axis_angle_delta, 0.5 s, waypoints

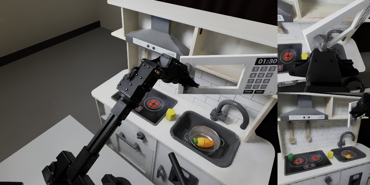R 251 -57 305, 78 -21 -59, -18 -98 12, 19. Camera -112 -168 592, 59 44 -67, 59 -81 0

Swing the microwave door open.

position: -7.9 -6.0 -1.2; rotation: -0.22 0.98 0.00 9.5; gripper: 3.2
